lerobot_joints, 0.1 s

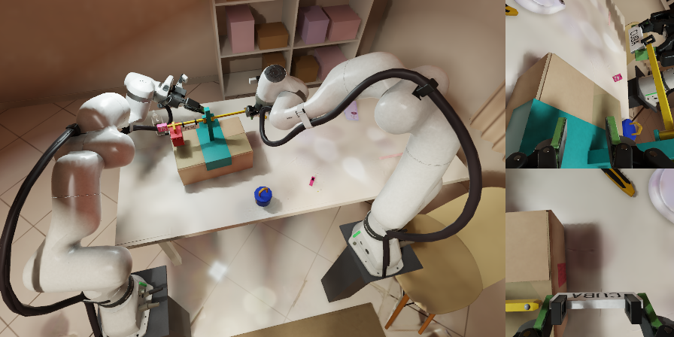R joints 24 10 8 -121 -26 151 51, 568 -156 236, 41 2 -91, 6 -100 0, 75. L joints -9 55 -7 -61 -60 98 61, 668 83 223, -30 -86 -42, -65 -13 75, 38. Camera -306 84 1084, 57 -13 -81, -23 -97 0
{"right_j1.pos": 24.2, "right_j2.pos": 9.7, "right_j3.pos": 7.6, "right_j4.pos": -121.2, "right_j5.pos": -25.9, "right_j6.pos": 150.5, "right_j7.pos": 50.5, "right_grip.pos": 88, "left_j1.pos": -9.3, "left_j2.pos": 55.3, "left_j3.pos": -7.1, "left_j4.pos": -60.7, "left_j5.pos": -60.0, "left_j6.pos": 97.6, "left_j7.pos": 61.5, "left_grip.pos": 44}

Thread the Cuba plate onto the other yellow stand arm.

{"right_j1.pos": 24.6, "right_j2.pos": 10.8, "right_j3.pos": 7.6, "right_j4.pos": -120.0, "right_j5.pos": -26.3, "right_j6.pos": 150.3, "right_j7.pos": 51.1, "right_grip.pos": 41, "left_j1.pos": -9.3, "left_j2.pos": 55.3, "left_j3.pos": -7.1, "left_j4.pos": -60.7, "left_j5.pos": -60.0, "left_j6.pos": 97.6, "left_j7.pos": 61.5, "left_grip.pos": 44}
